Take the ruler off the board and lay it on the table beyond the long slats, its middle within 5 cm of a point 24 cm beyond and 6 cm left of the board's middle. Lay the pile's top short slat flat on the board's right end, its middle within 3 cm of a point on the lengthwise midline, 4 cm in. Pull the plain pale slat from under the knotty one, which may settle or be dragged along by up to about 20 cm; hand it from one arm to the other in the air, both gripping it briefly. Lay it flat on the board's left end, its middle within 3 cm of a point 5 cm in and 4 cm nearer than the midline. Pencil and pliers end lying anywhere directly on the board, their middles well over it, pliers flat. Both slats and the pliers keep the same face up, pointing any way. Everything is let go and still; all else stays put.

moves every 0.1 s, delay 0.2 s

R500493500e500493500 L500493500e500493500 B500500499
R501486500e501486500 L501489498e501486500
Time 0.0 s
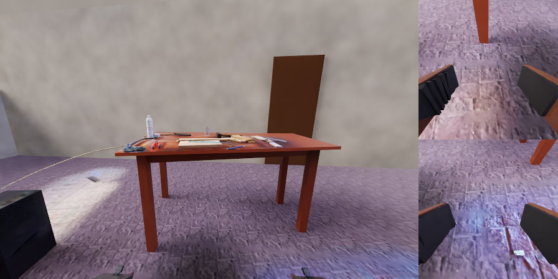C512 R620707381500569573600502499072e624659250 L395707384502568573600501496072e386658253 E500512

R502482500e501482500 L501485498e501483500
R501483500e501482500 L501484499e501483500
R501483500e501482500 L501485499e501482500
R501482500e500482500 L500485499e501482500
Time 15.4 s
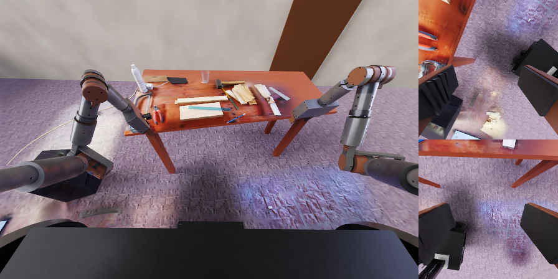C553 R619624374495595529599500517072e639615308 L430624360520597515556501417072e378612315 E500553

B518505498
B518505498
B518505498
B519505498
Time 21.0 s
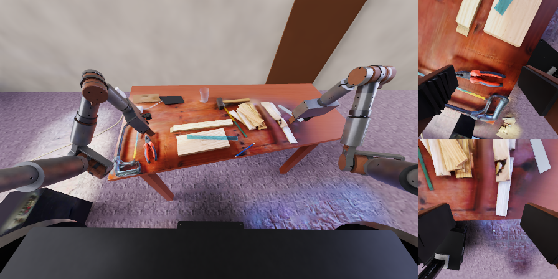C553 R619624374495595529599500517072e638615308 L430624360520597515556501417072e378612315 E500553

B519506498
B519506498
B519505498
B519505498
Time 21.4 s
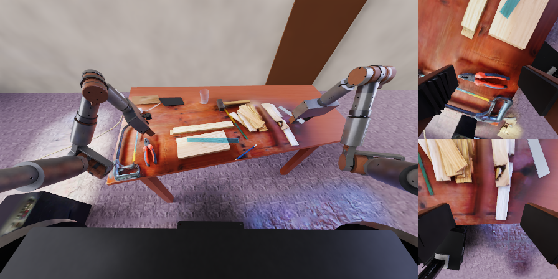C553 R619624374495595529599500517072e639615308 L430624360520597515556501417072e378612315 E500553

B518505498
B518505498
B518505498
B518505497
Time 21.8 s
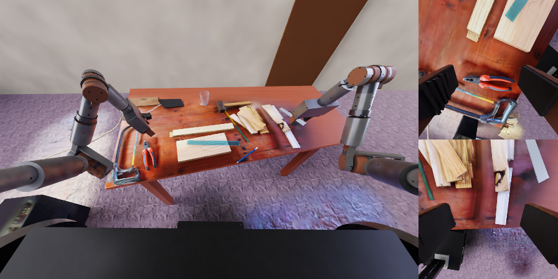C553 R619624374495595529599500517072e638615308 L430624360520597515556501417072e378612315 E500553

B519505498
B519505498
B519506498
B518506498
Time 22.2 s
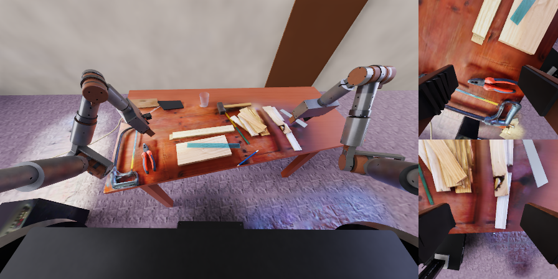C553 R619624374495595529599500517072e638615308 L430624360520597515556501417072e378612315 E500553

B518506498
B518505498
B518505498
B514504498
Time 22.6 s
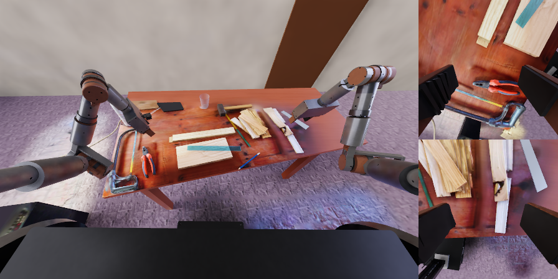C553 R619624374495595529599500517072e639615307 L430624360520597515556501417072e378612315 E500553

B509503498
hold
hold
hold
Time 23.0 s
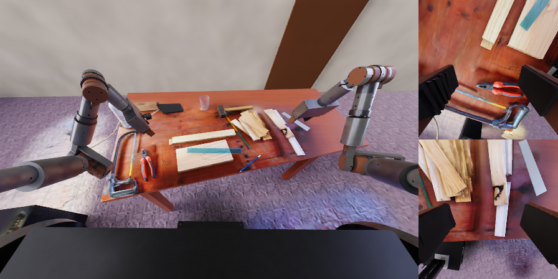C553 R619624374495595529599500517072e638615307 L430624360520597515556501417072e378612315 E500553

hold
hold
R495501497500495499464 L510503499500503501482
R490504493500491498464 L520507498499505502482
R484507488499485497486 L533512496499509504500
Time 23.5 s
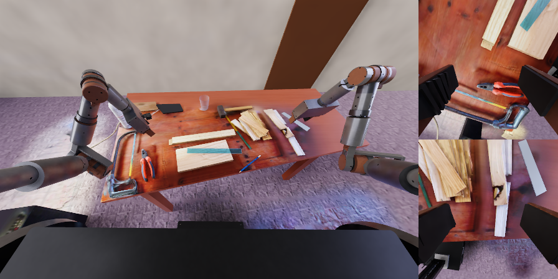C553 R618625374495596529598500518061e639615307 L431625359520597514556501417065e379612315 E500553

R479509485498479497500e512499495 L544515495499512505500e518490512
R477511484498477496500e515497494 L550516494498513505500e522488514
R478512482498476495500 L551517494498514506500
R476512481498476496500 L553517493498515506500
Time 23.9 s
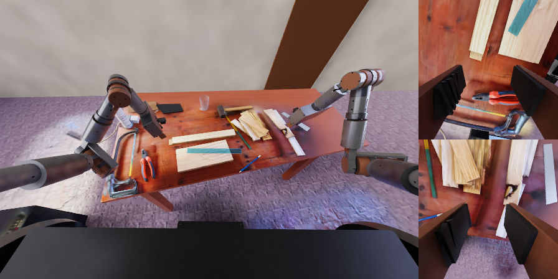C553 R610628369492596525590497543036e641616306 L446631358516598510543502410054e387610319 E500553

R476511482499476496500 L553517493498515505500
R476511482499476496500e510494499 L553517494499514505500
R475511482498476496500e510491502 L554517494499514506500
R477511482498476495500 L551516494498514505500
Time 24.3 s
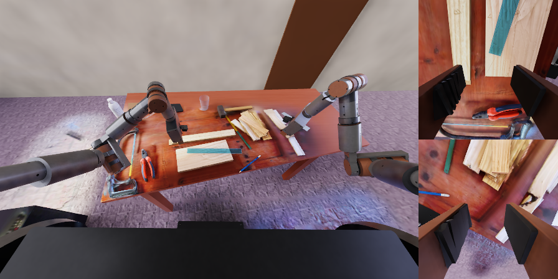C553 R600634360489598519568493573036e643616304 L469639355509599504522502402054e404606323 E500553

R476511482499476496500 L548515494498513505500
R475511482499476496500 L536511495499509504500
R475511482498476496500e497493507 L526507496500506503500
R475511482498475496500e497491508 L513503499500503501500
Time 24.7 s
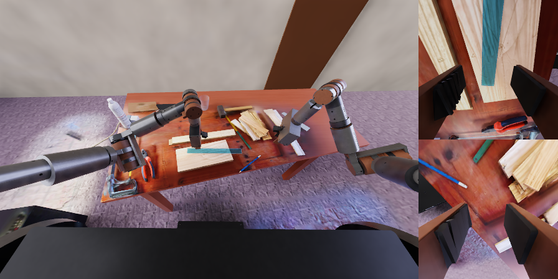C553 R589639352490599513535492593036e644614305 L491646352502600500502500400054e422600323 E500553

R477511483499475496500 L504500500
R475511483498476496500 L500500500
R475511482498476496500
R475510482499476496500
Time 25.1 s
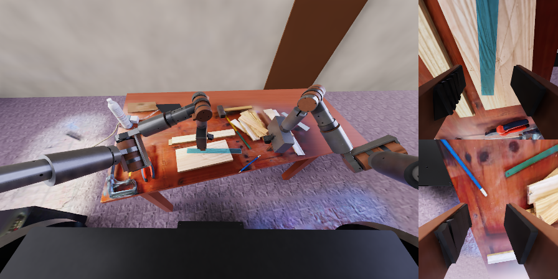C553 R578644345492599507497493600036e641612307 L496648352500600500498500400054e427598323 E500553

R475511482499476496500e485494510
R475510483498477496500e485493510
R478509484498478496500
R483507489499484498500
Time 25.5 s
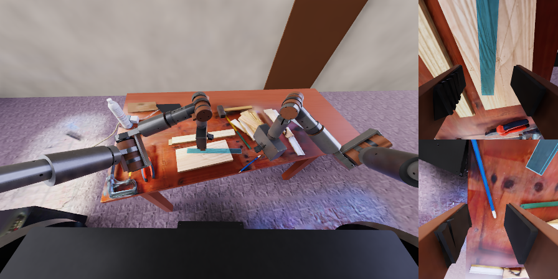C553 R567649337497600502460497592036e634612310 L495648352501600500498500400054e427598323 E500553

R488505492500489498500
R494502496500494499500
R498500499
hold
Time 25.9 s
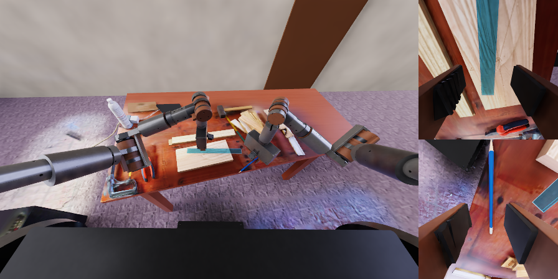C553 R561652332500600500441500580036e628611312 L495648352501600500498500400054e427598323 E500553

hold
R499508501 L501508500
R499516503 L502516501
R499520502 L501520500
R499521502 L501521500
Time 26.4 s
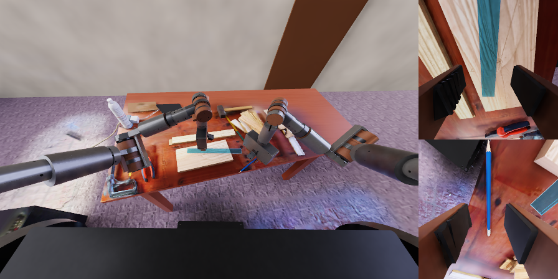C553 R560654333500600501440499580036e628611312 L496650352501600501498501400054e427598322 E500553

R500516501 L501516500
R501511500 L500511499
R500510500 L500510499
R500509500 L500509500
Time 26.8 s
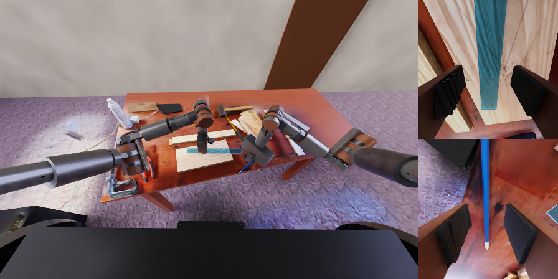C553 R559662334500600501440499580036e629614310 L496657352501600501498501400054e427601321 E500553

R500505499 L500505500
Le504503496
Le504503497
hold
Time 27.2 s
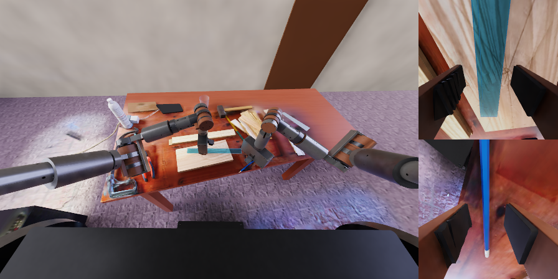C553 R560665334500600501440500580036e629615309 L496660352501600501498501400054e427602320 E500553

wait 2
R500500500 L500500500
R500501500 L500501500
R500502500 L500502500
R500502500 L500502500
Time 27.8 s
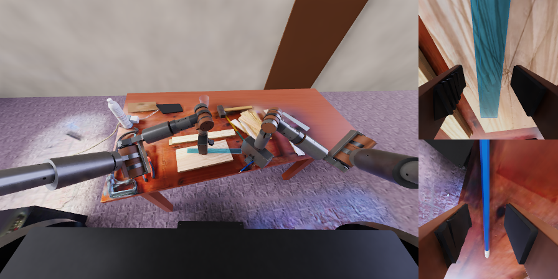C553 R560665334500600501440500580036e629615309 L496661352501600501498501400054e428603319 E500553

R500502500 L500502500
R500502500 L500502500
R500502500 L499502500
R500502500 L500502500
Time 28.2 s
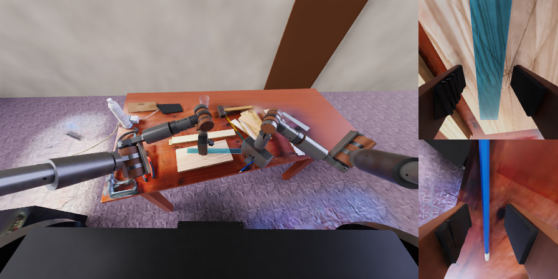C553 R560666334500600501440500580036e629615308 L496662352501600501498501400054e428603319 E500553

R500502500 L500502500
R500500500 L500500500
R500500500 L500500500
R500500500 L499500500
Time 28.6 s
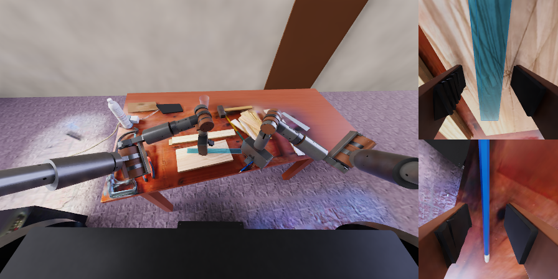C553 R560667334500600501440500580036e629615308 L496662352501600501497501400054e428604319 E500553

R500498500 L499499500
R501498500 L499498499
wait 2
R500501500
R500502500
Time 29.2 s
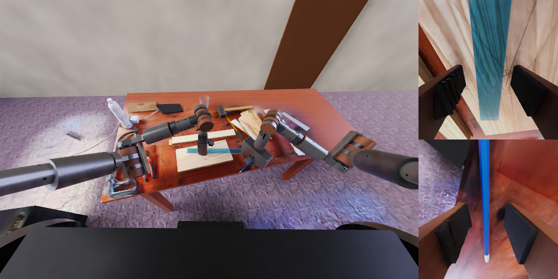C553 R560667334500600501440500580036e629615308 L496662352501600501498501400054e427604319 E500553

R500500500
R500500500
hold
R500499500
R500498500
R501498500
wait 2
R500500500500500500490 L500500500500500500490
R500500500500500500490 L500501500500500500490
R500500500500500500472 L500501500500500500460
R500499500500500500474 L500500500500500500460
R500499500500500500494 L500500501500500500468
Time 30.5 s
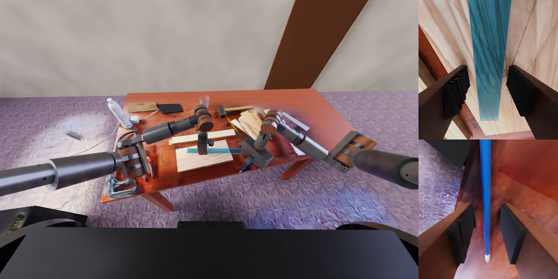C553 R560667334500600500440500580017e629615308 L496662352501600500497501400039e427604319 E500553

R500500500500500500494 L500500500500500500468
R500500500500500500494 L500500500500500500468
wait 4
R500488500 L498488502
R500475500 L497477504
R493465503500503500494 L484480522501498500490
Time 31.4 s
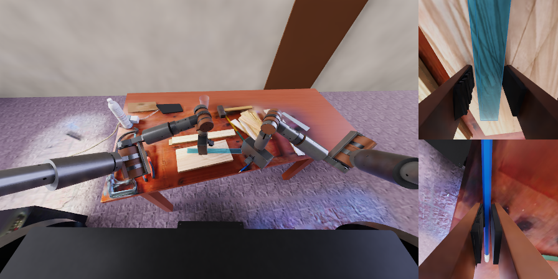C553 R560666333500600500440500580007e629615309 L496661352501600500497500400033e427603319 E500553

R487459505500505500494 L471487538502496500490
R482471506501514501494 L464493545503494500490
R482487506501524501494 L462498547503494500490
R480495504500526500494 L461499547503494501490
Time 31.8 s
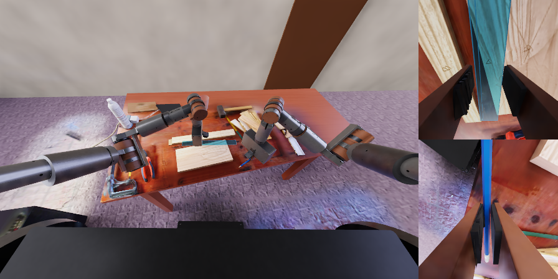C553 R557652335501600500447500585007e623611313 L487655363500600502502502400033e422599324 E500553

R476498505500525500494 L462499548503494501490
R475499505500525501494 L462499548502495500490
R475499505500525501494e475499500 L461499547502494500490
R475499505500525500494e475497501 L468506539502495501490
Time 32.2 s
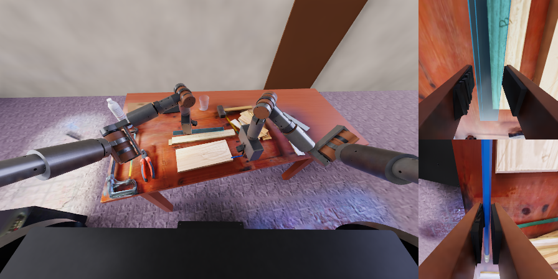C553 R548649337500600501484499599007e612612314 L471655385500600507510507401033e415593329 E500553

R476499506500525500494 L476512530502496501490
R475500505500525500494 L488518514
R475500505500525500494 L497522502
R474499505500525501494 L500519499
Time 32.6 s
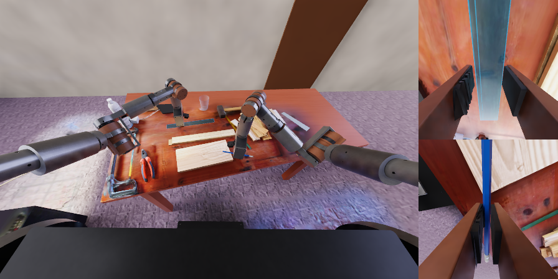C553 R538649340501600500525499597007e600612313 L458658400498600510517510402033e413587331 E500553

R475499505500525501494 L500514499
R475499505500525500494 L500507500
R475499505499526500494
R475499505499525500494
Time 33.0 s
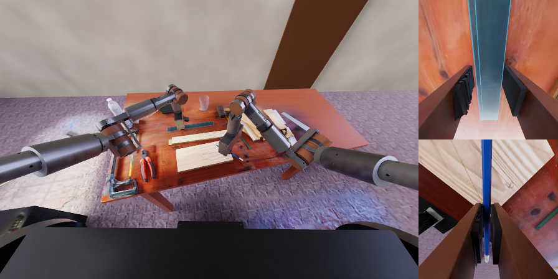C553 R527649343501600501561499579007e588612310 L458665400499600510518510402033e414589331 E500553

R475499505500525500494
R475500505500525501494e479489498
R476501505500525501494e481488499
R482507504500519500494
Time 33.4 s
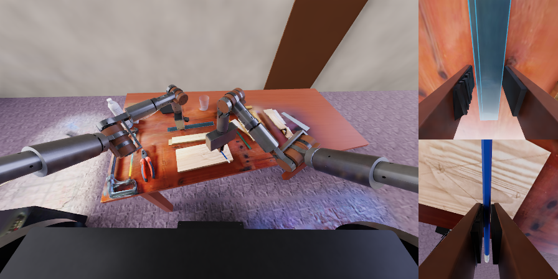C553 R516649345500600500588499548007e576609307 L458666400499600510517510402033e414589331 E500553

R486515502500513500494
R493521501500507500494
R498525499
R501520499e507503501
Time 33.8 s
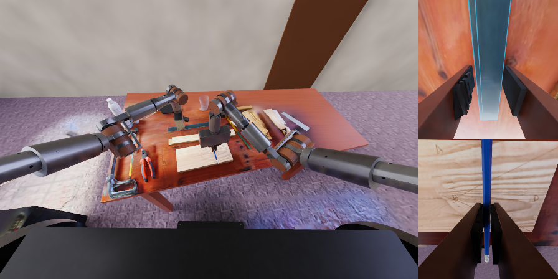C553 R509654348500600501597500523007e570606306 L458666400499600510517510402033e414589331 E500553

R501514499e507500504
R501506501
hold
hold
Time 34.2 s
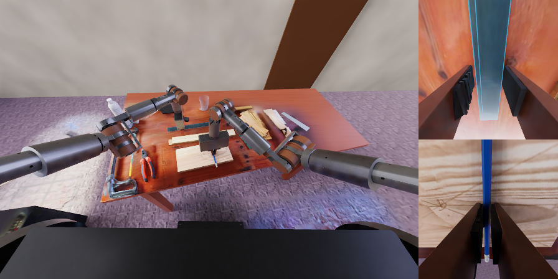C553 R509661347500600500597500523007e571608305 L458666400499600510517510402033e414589331 E500553

hold
R500500500500500500514 L500499500500500500514
R500500499500500500513 L500500500500500500513
R500500500500500500505 L500500500500500500509
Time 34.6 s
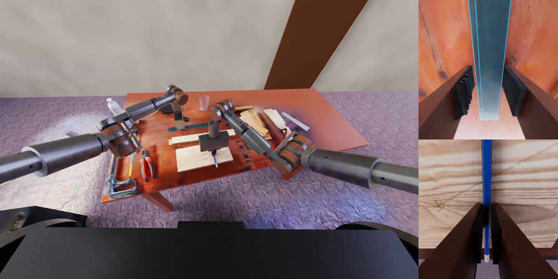C553 R509662347500600500597500523011e572608306 L458666400499600510517510402035e414589331 E500553

hold
hold
hold
R500487500 L500487500
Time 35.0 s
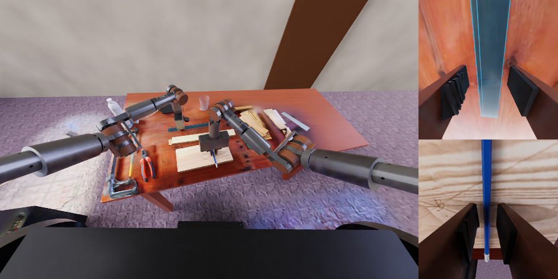C553 R509662347500600500597500523020e572608306 L458666400499600510517510402046e414589331 E500553

R500474500 L500475500
R518471502500500500540 L496467494500496499527
R536472503500501500540 L491463488499491499527
R552487505501502500527 L485479480498483500506
R561501505501502500509 L481495473497476500500
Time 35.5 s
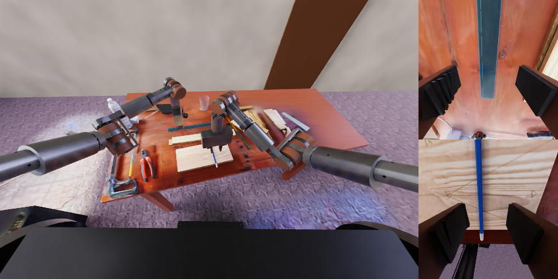C553 R514651347500600500597500523050e576608308 L457654398498600509521509403069e410589331 E500553

R565506505 L479502469496475500500
R565506505500502499500e556514502 L477504467496474500500
R565505504500503499500 L478504467497474500500e485531482
R566504504 L478504468497475500500e489531481
